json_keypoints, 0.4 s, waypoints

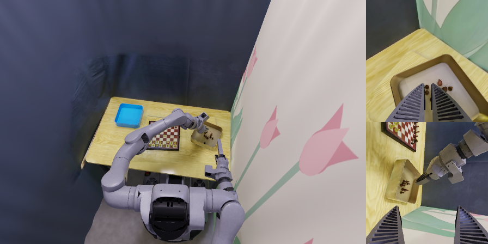R 369 -254 213, 94 2 -34, 34 2 94, 119. L 591 -208 81, 37 -44 -82, -77 -64 0, 14. Camera -187 -29 1333, 55 -1 -83, 2 -100 3
{"right": {"points": [256.0, -256.1, 254.1, 345.4, -255.5, 148.1, 392.4, -252.9, 278.7]}, "left": {"points": [547.0, -154.6, 178.9, 577.9, -218.6, 80.7, 604.0, -196.9, 80.7]}}

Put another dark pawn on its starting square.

{"left": {"points": [563.2, -169.2, 147.4, 594.5, -233.0, 49.3, 620.3, -211.4, 49.2]}}
